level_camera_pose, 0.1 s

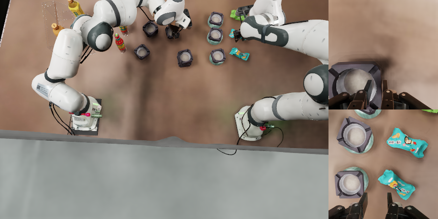R 450 1028 607, 0 100 0, 98 0 19, 36. L 67 1181 723, 0 100 -1, 25 -1 -97, 21. Camera 1210, 0 98 18, 100 0 0
R613757402500600500598500519036 L517795431500600499525499403021

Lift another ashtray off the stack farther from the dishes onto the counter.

R613757402500600500598500519035 L515791430501600499526499403035
